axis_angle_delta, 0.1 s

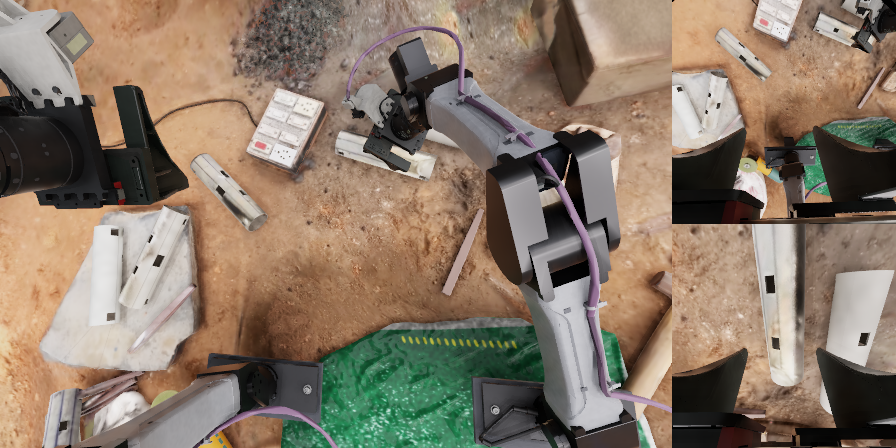R 484 -5 91, 16 42 -89, 93 -37 -1, 87. L 278 282 450, 51 1 -86, 1 -100 0, 87. Camera 153 -4 742, 24 19 -95, 5 -98 -19

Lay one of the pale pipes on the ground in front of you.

right position: -0.1 0.8 -0.1; rotation: 0.66 -0.01 0.75 1.5
